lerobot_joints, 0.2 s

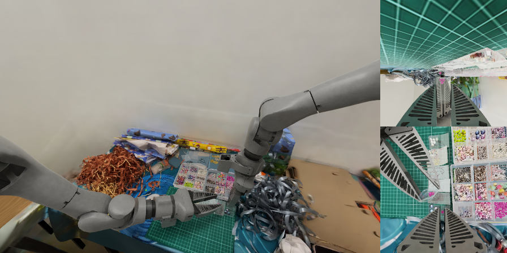R joints 64 -41 -138 -114 83 -46 18, 392 -141 36, -9 17 -98, 95 -29 -14, 10. L joints -31 47 149 -106 126 40 -9, 383 -79 60, 28 -92 -29, 96 29 0, 33. Base. Camera 44 24 622, 84 -1 -54, -1 -100 0
{"right_j1.pos": 64.2, "right_j2.pos": -41.0, "right_j3.pos": -138.1, "right_j4.pos": -113.6, "right_j5.pos": 83.3, "right_j6.pos": -46.1, "right_j7.pos": 18.1, "right_grip.pos": 8, "left_j1.pos": -30.6, "left_j2.pos": 47.2, "left_j3.pos": 148.6, "left_j4.pos": -106.4, "left_j5.pos": 126.3, "left_j6.pos": 40.2, "left_j7.pos": -9.1, "left_grip.pos": 28, "forward.pos": 0.0, "left.pos": 0.0, "turn_left.pos": 0.0}

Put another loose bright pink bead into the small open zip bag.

{"right_j1.pos": 63.9, "right_j2.pos": -40.8, "right_j3.pos": -138.1, "right_j4.pos": -113.4, "right_j5.pos": 83.3, "right_j6.pos": -46.1, "right_j7.pos": 18.1, "right_grip.pos": 8, "left_j1.pos": -30.6, "left_j2.pos": 47.2, "left_j3.pos": 148.6, "left_j4.pos": -106.4, "left_j5.pos": 126.3, "left_j6.pos": 40.2, "left_j7.pos": -9.1, "left_grip.pos": 25, "forward.pos": 0.0, "left.pos": 0.0, "turn_left.pos": 0.0}
